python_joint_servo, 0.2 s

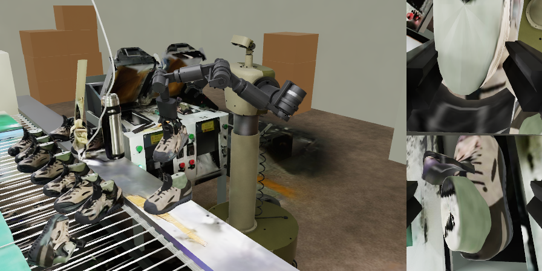R joints 50 -63 27 -108 68 106 21, 44 -855 257, 50 -42 -75, -86 -17 -48, 77. L joints -36 99 63 -50 -8 -79 -67, 424 9 298, -21 -36 -91, -71 69 -11, 45. Camera 863 1675 897, -32 -88 -34, -94 34 0
right.servo_j([0.878, -1.101, 0.463, -1.887, 1.192, 1.858, 0.367])
right.gripper.move(0.077)
left.servo_j([-0.623, 1.734, 1.095, -0.880, -0.141, -1.386, -1.174])
left.gripper.move(0.045)

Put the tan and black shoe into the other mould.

right.gripper.move(0.078)
left.servo_j([-0.621, 1.736, 1.086, -0.878, -0.133, -1.390, -1.178])
left.gripper.move(0.000)
